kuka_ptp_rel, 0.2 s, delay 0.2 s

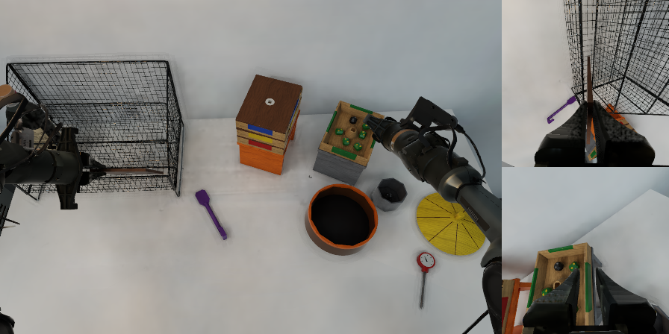R joints 2 97 -63 -33 16 66, 470 -309 160, 72 -10 -69, -44 -83 -34, 21. L joints 15 91 -73 -30 58 -57, 378 299 197, 42 -30 -86, 89 -4 45, 6. Camera 25 15 792, 50 -3 -87, -5 -100 0

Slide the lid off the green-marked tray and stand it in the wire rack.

R: GRIP(21.2)
L: PTP_REL {A1 -0.28, A2 1.76, A3 -0.57, A4 0.46, A5 0.24, A6 -0.79}
L: GRIP(0.0)
